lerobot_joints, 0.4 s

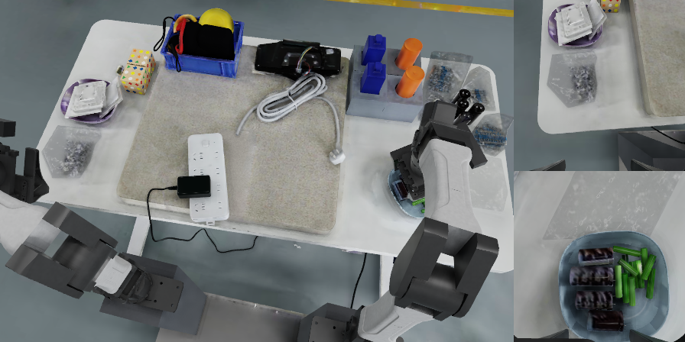R joints -6 102 81 -54 15 53, 360 -293 59, 22 -28 -93, -86 -51 -5, 68. L joints 75 80 83 -85 33 72, 116 467 173, 56 -1 -83, 1 -100 1, 73. Camera -59 -45 873, 41 10 -91, 23 -97 0
{"right_j1.pos": -5.6, "right_j2.pos": 101.9, "right_j3.pos": 81.2, "right_j4.pos": -54.4, "right_j5.pos": 15.0, "right_j6.pos": 52.8, "right_grip.pos": 93, "left_j1.pos": 75.4, "left_j2.pos": 79.8, "left_j3.pos": 83.4, "left_j4.pos": -84.5, "left_j5.pos": 33.2, "left_j6.pos": 72.3, "left_grip.pos": 99}

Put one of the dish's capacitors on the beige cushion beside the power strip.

{"right_j1.pos": -6.2, "right_j2.pos": 103.0, "right_j3.pos": 80.4, "right_j4.pos": -54.3, "right_j5.pos": 15.1, "right_j6.pos": 53.0, "right_grip.pos": 92, "left_j1.pos": 75.4, "left_j2.pos": 79.8, "left_j3.pos": 83.4, "left_j4.pos": -84.5, "left_j5.pos": 33.2, "left_j6.pos": 72.3, "left_grip.pos": 99}
